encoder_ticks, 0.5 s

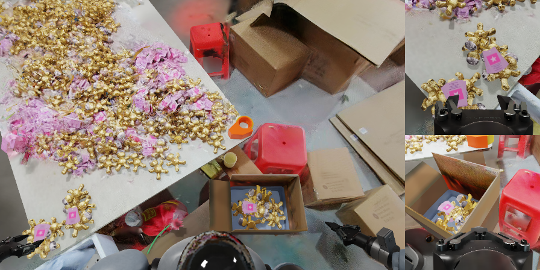R joints -137 46 96 105 37 -16 -67, 199 -479 404, 46 46 -75, 57 -81 -15, 0. L joints 20 38 71 -83 -74 -6 50, 83 697 406, 37 -12 -92, -20 -98 5, 71. Camera 78 20 1470, 42 2 -91, 5 -100 0
487,2570,3135,3246,2467,1871,1283,0,2273,2477,2856,1100,1205,1985,2615,71

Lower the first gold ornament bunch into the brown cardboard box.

487,2570,3135,3246,2467,1871,1283,0,2248,2430,2911,1158,1155,2016,2557,72
